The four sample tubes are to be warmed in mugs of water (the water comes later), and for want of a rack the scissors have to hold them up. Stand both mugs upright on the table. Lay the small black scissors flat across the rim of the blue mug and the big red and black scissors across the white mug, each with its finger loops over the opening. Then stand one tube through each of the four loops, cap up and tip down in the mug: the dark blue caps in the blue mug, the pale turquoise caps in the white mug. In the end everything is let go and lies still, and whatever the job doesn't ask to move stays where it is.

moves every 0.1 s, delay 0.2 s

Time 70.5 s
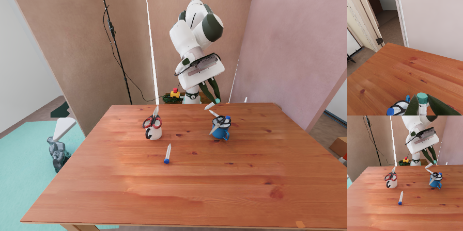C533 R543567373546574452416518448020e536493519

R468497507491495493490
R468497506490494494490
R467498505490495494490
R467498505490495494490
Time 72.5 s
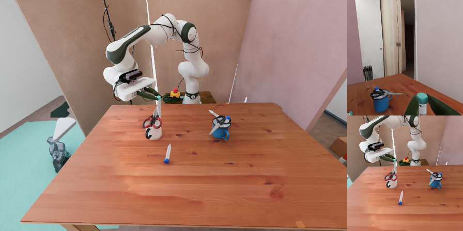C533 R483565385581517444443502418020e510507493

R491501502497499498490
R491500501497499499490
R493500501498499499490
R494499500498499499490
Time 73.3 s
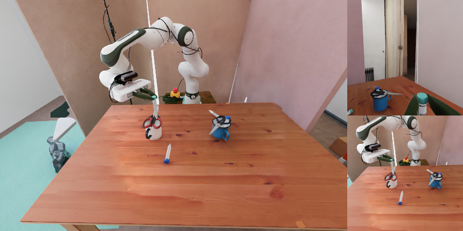C533 R479566386583513446445500416020e507510490

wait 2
R499507500
R499515500
R500524500
R500527500
R500527500
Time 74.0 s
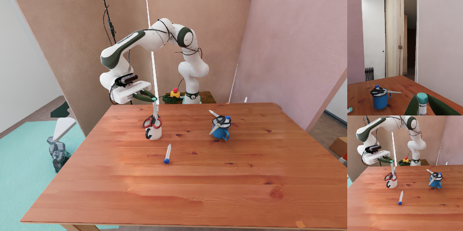C533 R479570386583512446445500416020e506511489

R500527500
R500517500
R500514499
R499513499
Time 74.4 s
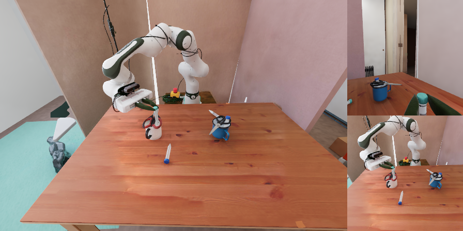C533 R479581386583512446445500416020e504515486

R499517500
R500515500
R499507499
R500505499
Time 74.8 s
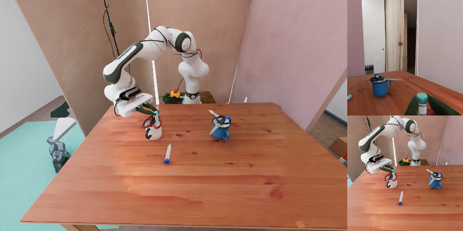C533 R479587386583512446445500416020e502517484

R500507499
R500509500
R499508500
R499507499
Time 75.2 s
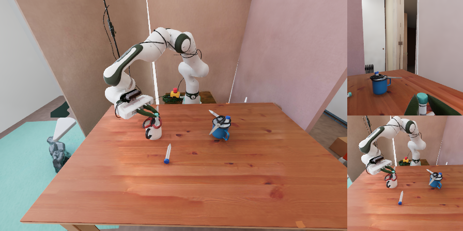C533 R479589386583512446445500416020e502518484

R499505499
R500503499
hold
hold
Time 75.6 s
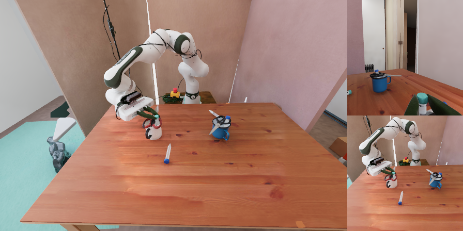C533 R479592386583512446445500416020e501519483

hold
R500500499500500500516
R500500499501500500516
R500500500501500500512
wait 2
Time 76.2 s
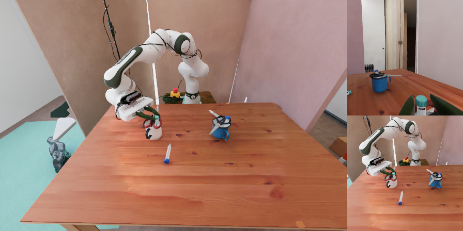C533 R479592386583513446445500416034e501519483

hold
hold
R496493503
R492485505
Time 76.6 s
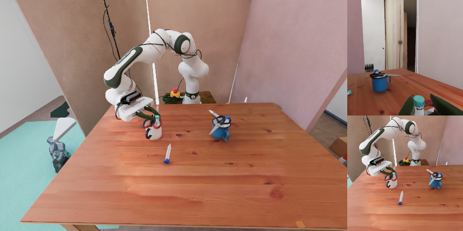C533 R479592386583513446445500416035e501519483

R492485500504503501500
R496491493508506503500
R506502483511509506500
R510506478514510507500
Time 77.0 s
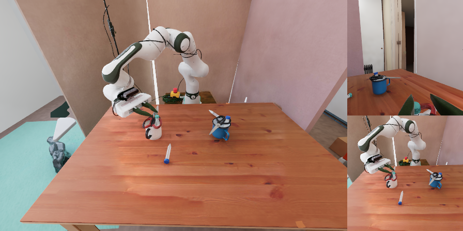C533 R476587386581516444443503418035e502516485

R510507477515511507500
R509504478514512507500
R508502479514512507506
R508500479515511507506
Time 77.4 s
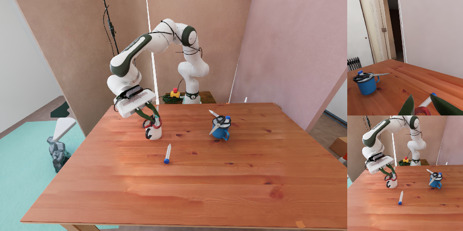C533 R479589376568537437429513431035e512509489

R507500478515511507500
R507501478515511507500
R507503480515511507500
R507503480515511507500
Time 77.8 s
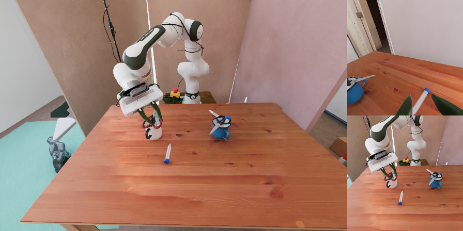C533 R482589367552558437417519448040e520505491

R506506481515512507500
R506508482515512507500
R504512483515511507500
R503514484515511507500
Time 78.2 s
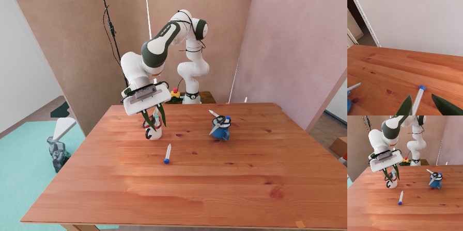C533 R485590360537573443408519465040e525504490

R502516485515511507500
R503516485515511508500
R503519486515511508500
R502520488514511507500
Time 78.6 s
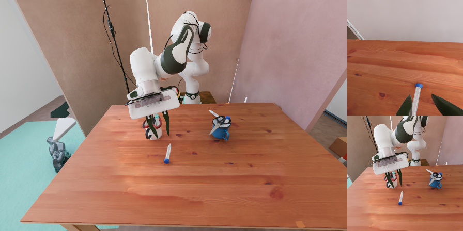C533 R487596353521587456403516484040e529508483

R501512493509507504500
R499509494507505503500
R499508496508506503500
R501511493508506504500
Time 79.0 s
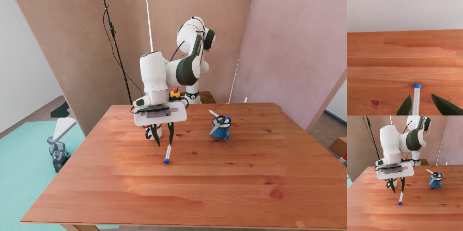C533 R489603349509595469400509499040e533514475

R503510492506504503500
R500505497504503502500
R498503499504503502500
R501505497504503502500
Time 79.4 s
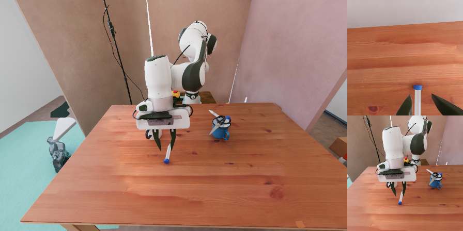C533 R489607347503597478400505506040e535519470

R502507495504503502500
R501507495504503502500
R500503498503502502500
hold
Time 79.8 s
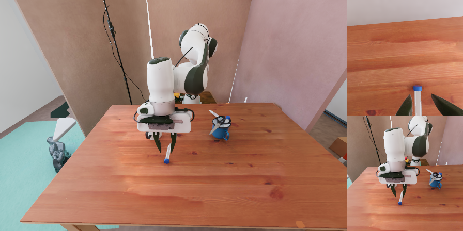C533 R489609346500598483401502511040e535522467

hold
hold
hold
hold
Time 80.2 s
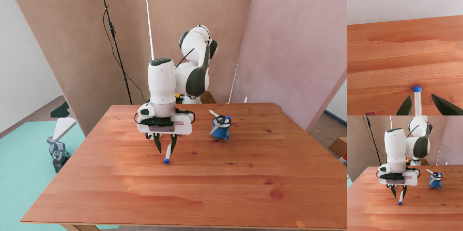C533 R489609346498599484401500512040e535524466

hold
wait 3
R500507499
R499513498
R499523496
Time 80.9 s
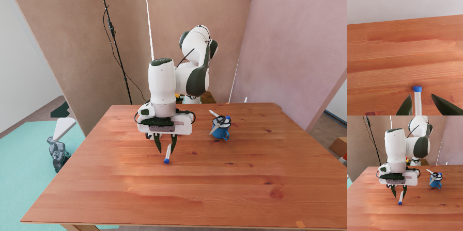C533 R489610346498599485401500512040e536524466

R499528494
R499522495
R499514496
R500504498
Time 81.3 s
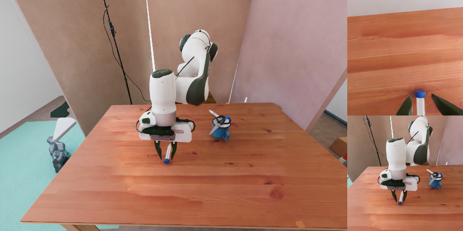C533 R489621344498599485401500512040e535528463

R500503499
R500503499500500500460
R500501499500500500460
R500500498500500499476
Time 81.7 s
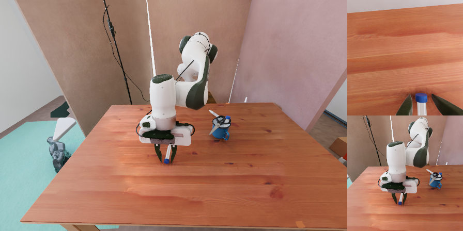C533 R489622344498599485401500512025e535529462

R500500499500500499480
R500500499500500500480
R500500500500500500480
R501491500
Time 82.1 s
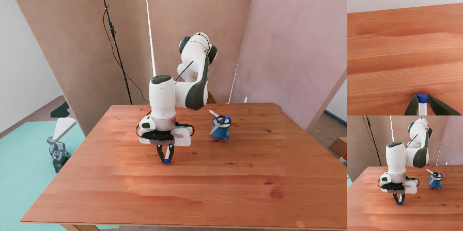C533 R489622344498599485401500513021e535529462

R500482500
R507474506496497498490
R513473511492495496490
R521478517488494495490
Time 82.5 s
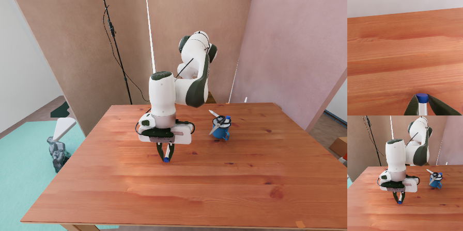C533 R490616343499599483401501511021e535525466

R524480518486492494490
R526482518485491493490
R523481519485492493490
R522480518485492494490
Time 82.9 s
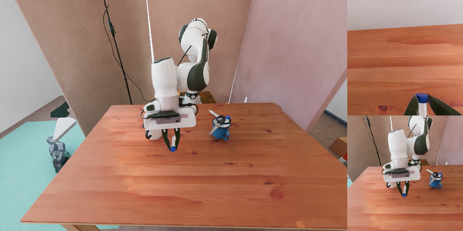C533 R498607349509594467400509500021e535513477

R524479518484492494490
R524479517484492493490
R523479517485492493490
R522478516485491493490
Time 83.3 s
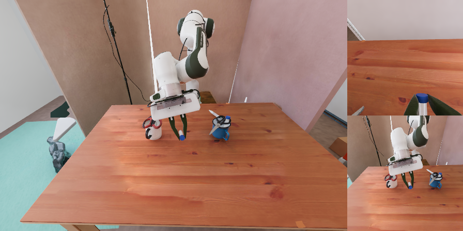C533 R508598356522583449403517485021e534503491

R523477516485492494490
R522477517485492493490
R523477517485492493490
R522477517485491493490
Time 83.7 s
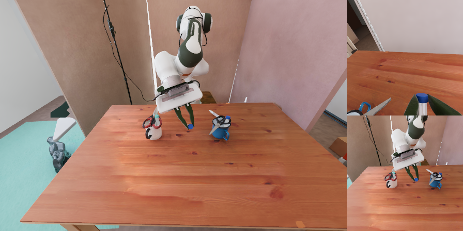C533 R519587363538566435408521467021e533497504

R522477517485492494490
R522477517485492493490
R523479518484492493490
R523483518485491493490
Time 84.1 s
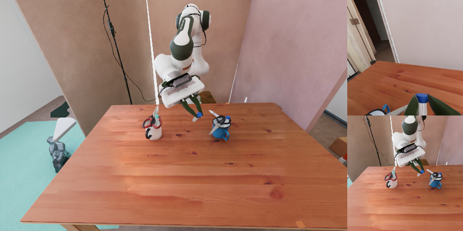C533 R529577369552546428415521451021e532494513

R523485518485492494490
R524487518485492494490
R524490520485492493490
R525494521485492493490
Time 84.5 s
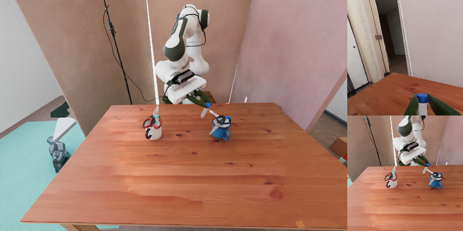C533 R538571375564527428423516438021e531493518

R524495519485493493490
R515498511491496496490
R512501509493496497490
R513499509493496497490
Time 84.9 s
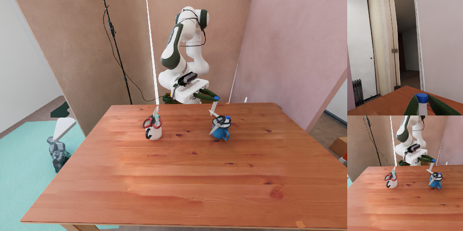C533 R548568383573507432432510428021e531493519

R514501511493496496490
R510502508494497497490
R506499504496498498490
R505500503497499499490
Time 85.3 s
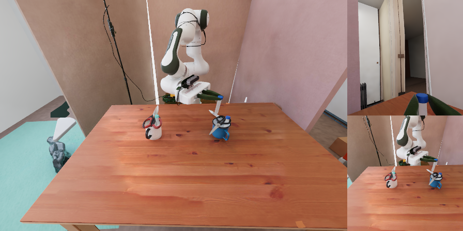C533 R553569387577497436436505423021e531493517

R506500504496499499490
R506500505496498498490
R505502505497498498490
R505501504497499498490
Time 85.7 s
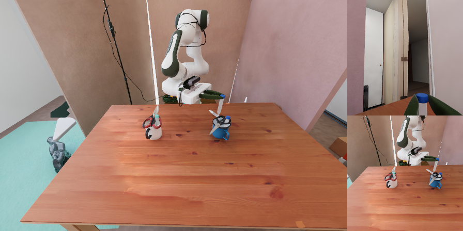C533 R556568389578493438438502421021e531494515

R505500504497499499490
R503500502
hold
hold
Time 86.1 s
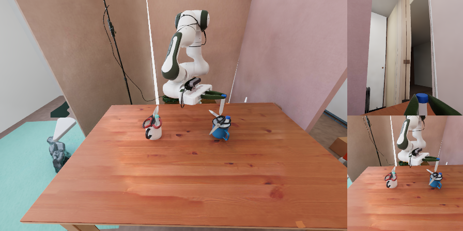C533 R558569390579489440440500420021e531494513

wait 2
R500507500
R500514500
R500522500
R499523500
